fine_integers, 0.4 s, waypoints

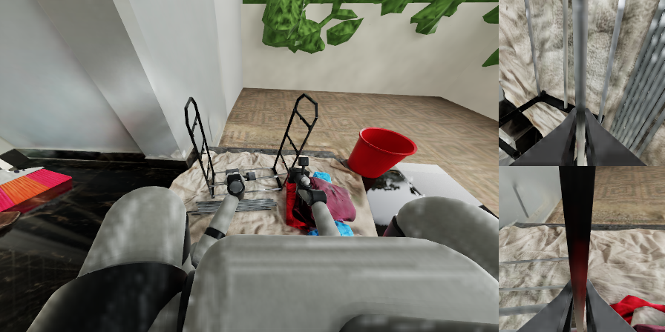R 590 -163 205, 93 18 -32, 14 -98 -12, 11. L 530 152 158, 47 12 -88, -86 -19 -48, 8. Base. Camera 62 61 759, 70 1 -71, 2 -100 1
59021,-16254,20519,-24136,-687,-17037,1082,53047,15233,15849,-21157,16975,-4187,790,0,0,0

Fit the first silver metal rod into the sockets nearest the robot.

59018,-16240,20521,-24138,-697,-17020,0,53081,15000,17586,-20827,16966,-3582,0,-1,0,2
